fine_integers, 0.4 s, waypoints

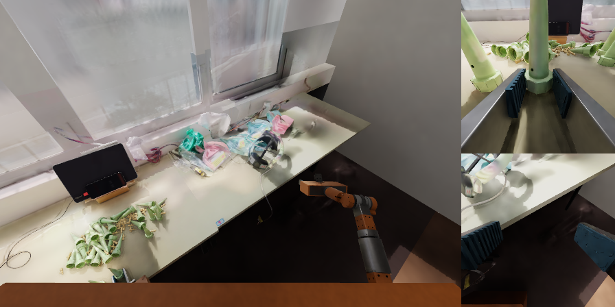R 605 -389 98, 75 0 -67, -1 -100 -1, 88. L 233 415 16, 76 63 -16, 64 -77 0, 30. Base. Camera 59 -1 841, 71 0 -71, 0 -100 0
60473,-38905,9849,-28632,275,-12797,8800,23262,41512,1625,-19767,-7165,-16814,2975,0,0,0

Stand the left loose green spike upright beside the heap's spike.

60474,-38907,9855,-28632,270,-12776,8800,23264,41447,1166,-19743,-7144,-16848,1863,0,0,-6
